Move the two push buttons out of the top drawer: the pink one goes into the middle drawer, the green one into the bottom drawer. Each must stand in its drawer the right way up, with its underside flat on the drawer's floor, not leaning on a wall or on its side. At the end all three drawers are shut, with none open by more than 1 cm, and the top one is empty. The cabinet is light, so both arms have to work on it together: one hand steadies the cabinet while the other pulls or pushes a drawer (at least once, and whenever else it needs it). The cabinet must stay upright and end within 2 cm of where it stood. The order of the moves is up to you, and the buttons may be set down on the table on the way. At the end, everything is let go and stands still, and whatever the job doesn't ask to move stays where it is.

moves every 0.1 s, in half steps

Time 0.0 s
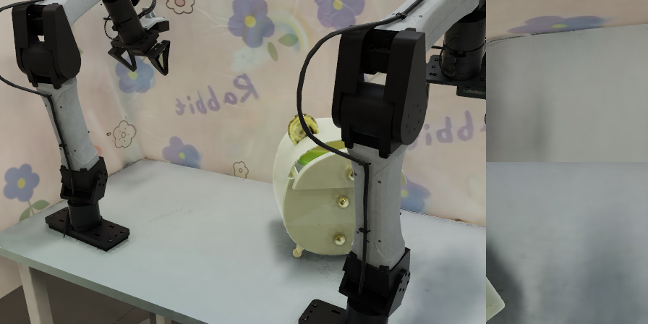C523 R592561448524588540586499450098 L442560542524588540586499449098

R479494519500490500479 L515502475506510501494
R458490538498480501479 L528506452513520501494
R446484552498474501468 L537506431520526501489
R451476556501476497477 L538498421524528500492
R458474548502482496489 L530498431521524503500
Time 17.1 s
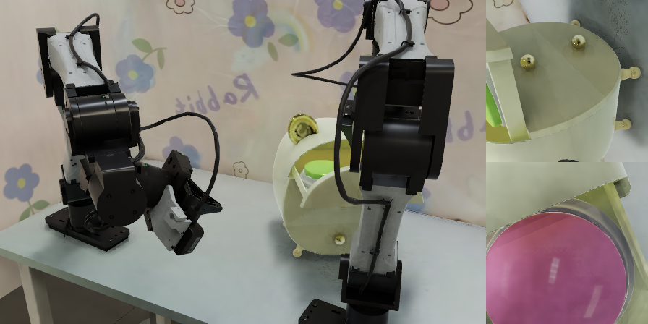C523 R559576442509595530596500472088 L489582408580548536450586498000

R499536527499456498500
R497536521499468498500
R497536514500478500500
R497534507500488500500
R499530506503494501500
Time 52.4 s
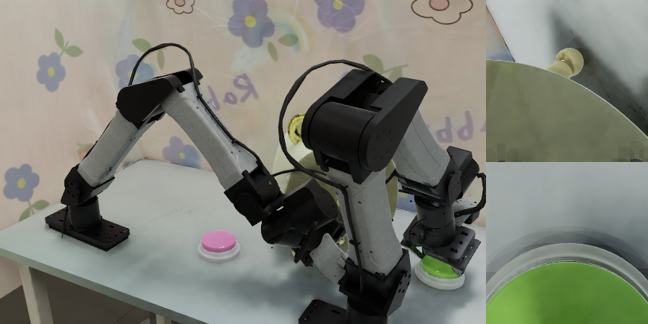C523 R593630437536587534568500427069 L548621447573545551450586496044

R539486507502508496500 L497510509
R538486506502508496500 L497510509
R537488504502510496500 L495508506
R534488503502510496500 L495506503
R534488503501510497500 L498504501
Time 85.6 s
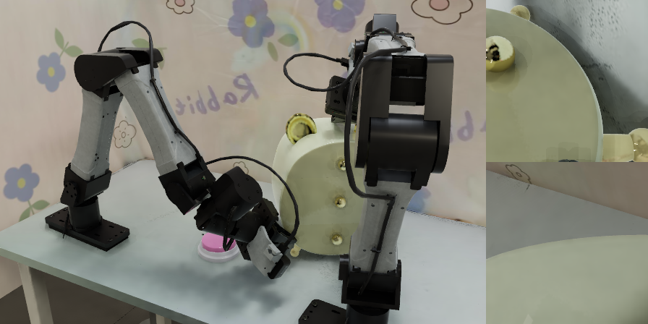C523 R544571478476562574595529507000 L523620446582546534451587498000

R485530493489494505500 L497498507
R485532493489494505500 L499498506
R487530492489494505500 L499500506
R487532492489494505500 L499500506
R487530492489494505500 L499500506
R485530493489494505500 L499500506
R485532493489494505500 L498500504
R487532492489494505500 L498500504
R487530492489494505500 L499500506
R487532492489494505500 L504492485503492491514
R485530493489494505500 L508484466505490482513
R487530492489494505500 L529456461505486472523
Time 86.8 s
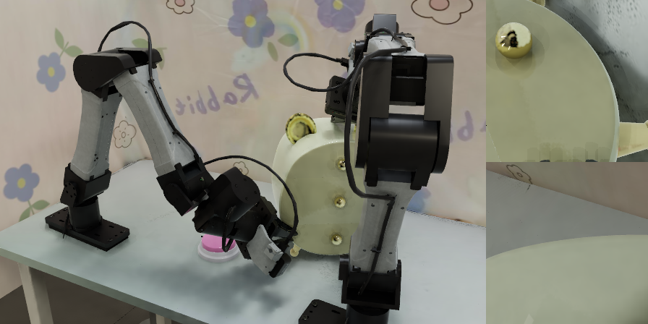C523 R544571478475562574595529507000 L523617447583540540457590499017

R488528493491494504500 L550436456505486468515
R488526493491494504500 L563422457505490468520
R487528492491494504500 L567418459507494471514
R487526492491494504500 L566452472508500483511
R488528493491494504500 L564484483508504494500
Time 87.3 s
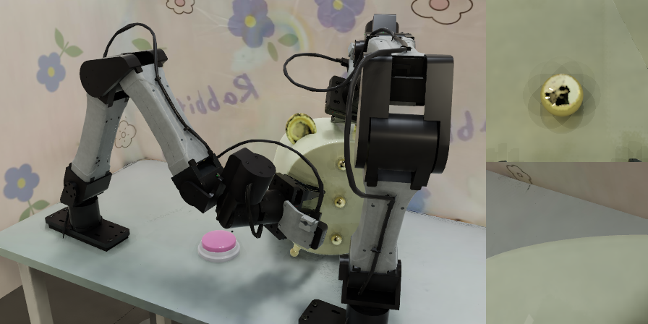C523 R544571478475562574595529507000 L534599445584518551482598496044

R488528493491494504500 L557512488508508504500
R488528493491494504500 L553522488505512507500
R487528492491494504500 L550522481501514504500
R487528492491494504500 L546522478498516504500
R488528493491494504500 L545524481498516504500
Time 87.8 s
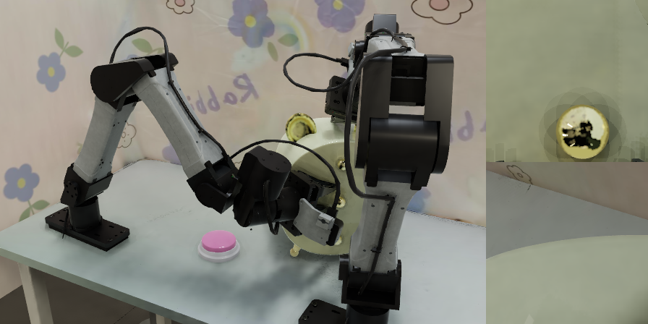C523 R544571478475562574595529507000 L540599448583516553481598499045

R488528493491494504500 L541524482498516504500
R488528493491494504500 L539526486499514506500
R488528493491494504500 L536526490499512506500
R488528493491494504500 L536526492501512504500
R487528492491494504500 L535526495501510504500
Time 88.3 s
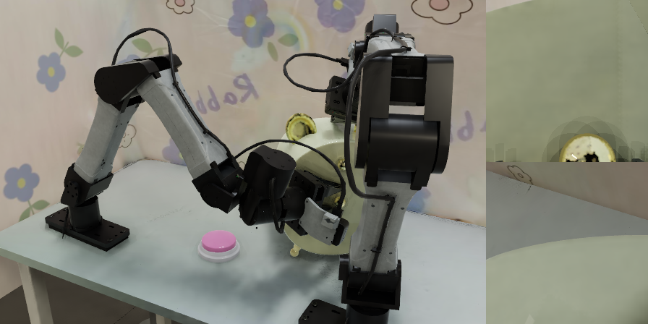C523 R544571478475562575595529507000 L543599448585516551481598499045

R487526492491494504500 L530526494501508504500
R488528493491494504500 L527526494501508504500
R488528493489494505500 L524526493501508504500
R488528493491494504500 L524524493501506504500
R487526492491494504500 L523524494501506504500
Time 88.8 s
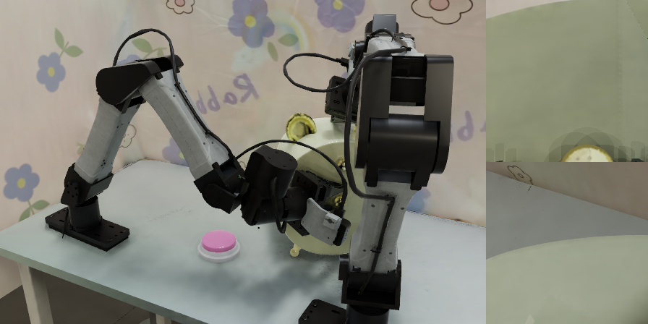C523 R544571478475562575595529507000 L544599448585516550482598499045

R487526492491494504500 L523524494501506504500
R488526493491494504500 L515522494501506504500
R488526493491494504500 L510516493499506503500
R490526492491494504500 L505508494
R489526491491496504500 L503504493
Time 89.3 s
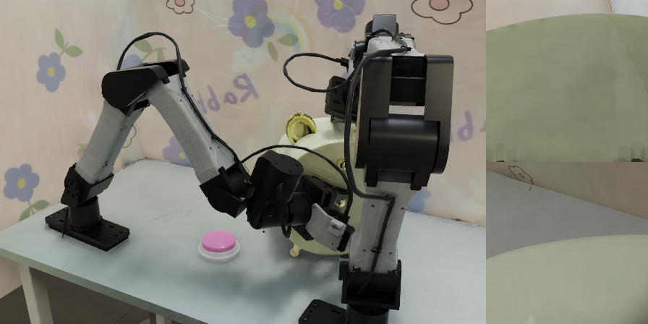C523 R544571478475562575595529508000 L546602448586518549480598500045

R489526491491496504500 L501500494
R490528492491496504500 L501500494
R488530493489494505500 L501498494
R488530493489494505500 L501498494
R488526493491494504500 L501498494
R489526491491494504500 L499498496
R489526491491494504500 L499498496
R490526492491496504500 L499498496
R488526493489496505500 L499498496
R488528493489496505500 L499498496
R488526493491494504500 L499498496
R490526492491494504500 L499498496
R490526492491496504500
R489526491491496504500
R490526492491494504500
R488528493489494505500 L501498497500500500494
R488528493489494505500 L501498497500500500494
R489526491491496504500 L501498497500500500488
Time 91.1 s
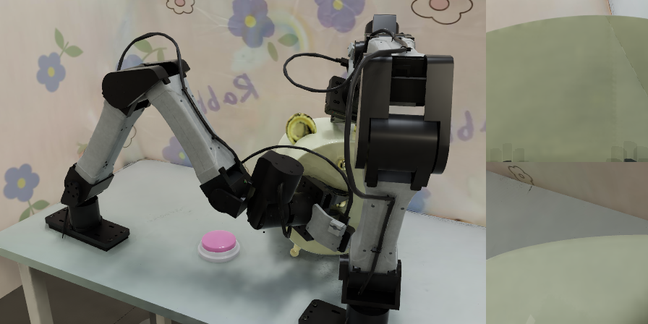C523 R544571478475562575595529508000 L547603448586518548479598500037

R489524491491494504500 L501498497500500500488
R489526491491494504500 L501500497500500500488
R488526493491494504500 L499500498500500500488
R490526492491496504500 L499502498500500500488
R490526492491496504500 L497504499499500503489
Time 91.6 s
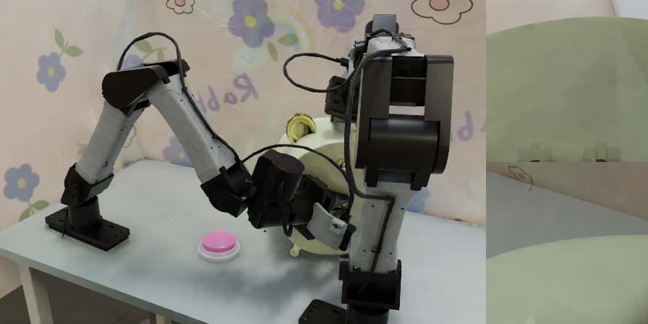C523 R544571478475562575595529508000 L547602448586518549480598500020

R490528492491494504500 L497504499499500503489
R488528493489494505500 L498504501501500502494
R488528493489494505500 L498504501500500500494
R490526492491496504500 L499504488501500502494
R489524491491496504500 L501504477501500502504
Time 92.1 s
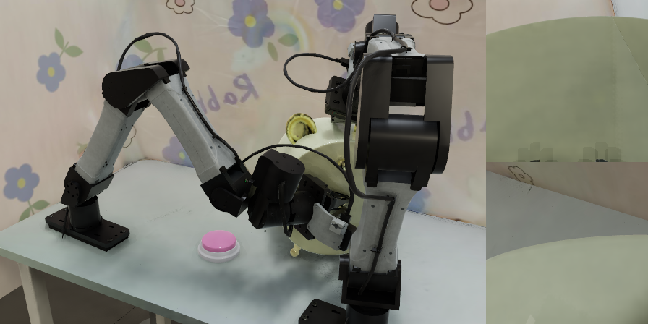C523 R544571478475562575595529508000 L547602448585518549480598499020

R489526491491494504500 L502504482
R488526493491494504500 L502504472
R488528493491494504500 L503502469
R490526492491496504500 L503502466
R490526492491496504500 L504504473
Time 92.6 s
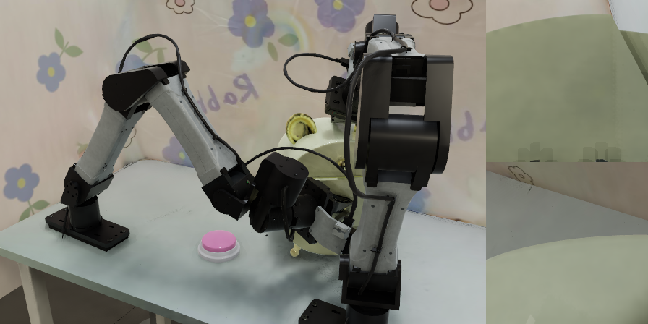C523 R544571478475562575595529508000 L547602445585518550479598499020

R488528493489494505500 L505502475
R488528493489494505500 L505502475
R490526492491496504500 L505502472
R489524491491494504500 L505502472
R490526492491494504500 L506502477
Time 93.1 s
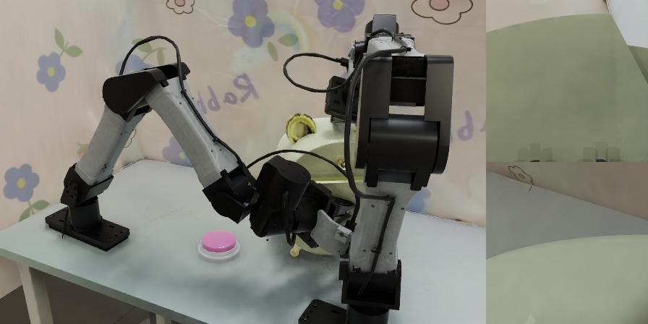C523 R544571478475562575595529508000 L547602442585518550479598499020

R488526493491494504500 L505504482
R490526492491496504500 L505504487
R489526491491496504500 L504504488
R490526492491494504500 L504504488
R488528493489494505500 L504504488
R488528493489494505500 L505504489
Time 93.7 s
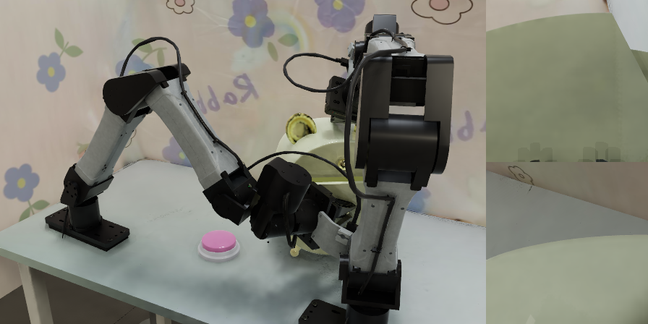C523 R544571478475562575595529508000 L547602441584518551480598500020

R489526491491496504500 L504502492
R489524491491494504500 L504502495
R490526492491494504500 L502504496
R488526493491494504500 L503502498
R489526491491496504500 L503502498498504501515
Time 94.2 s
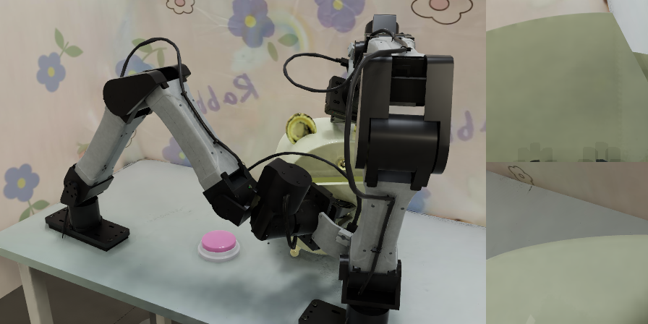C523 R544571478475562575595529508000 L548602440585518550480598500022

R490526492491496504500 L503502498498504501515
R488528493489494505500 L502502499500502500509
R488528493489494505500
R490526492491494504500
R489524491491494504500
R489524491491494504500
R489526491491496504500
R490526492491496504500
R488528493489496505500
R488528493489494505500
R490526492491494504500
R489524491491494504500
R489524491491496504500
R488526493491496504500
R488526493491496504500
R490528492489494505500
R490528492489494505500
R488526493491494504500
R489524491491496504500
R489524491491496504500
R490526492491494504500 L479496497500504500500
R488528493489494505500 L459492497497510499500
